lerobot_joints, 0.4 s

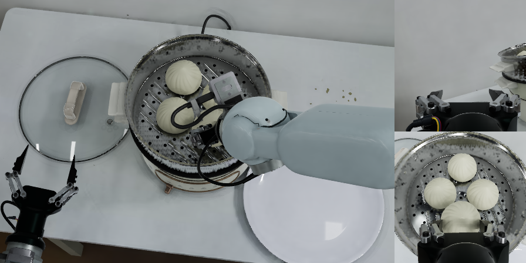R joints 48 64 -102 105 136 -19 32, 506 -25 206, 37 23 -90, 52 -85 0, 69. L joints 97 -83 -40 -112 5 -11 5, 425 286 194, 100 -2 -7, -4 -97 -26, 90. Camera 112 -37 1138, 38 4 -92, 11 -99 0
{"right_j1.pos": 48.2, "right_j2.pos": 63.5, "right_j3.pos": -102.4, "right_j4.pos": 104.8, "right_j5.pos": 135.8, "right_j6.pos": -19.0, "right_j7.pos": 32.1, "right_grip.pos": 77, "left_j1.pos": 97.2, "left_j2.pos": -83.5, "left_j3.pos": -40.0, "left_j4.pos": -112.1, "left_j5.pos": 5.2, "left_j6.pos": -11.1, "left_j7.pos": 5.3, "left_grip.pos": 100}

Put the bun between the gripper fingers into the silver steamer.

{"right_j1.pos": 43.3, "right_j2.pos": 65.5, "right_j3.pos": -103.4, "right_j4.pos": 102.5, "right_j5.pos": 134.3, "right_j6.pos": -15.4, "right_j7.pos": 33.0, "right_grip.pos": 100, "left_j1.pos": 97.2, "left_j2.pos": -83.5, "left_j3.pos": -40.0, "left_j4.pos": -112.1, "left_j5.pos": 5.2, "left_j6.pos": -11.1, "left_j7.pos": 5.3, "left_grip.pos": 100}
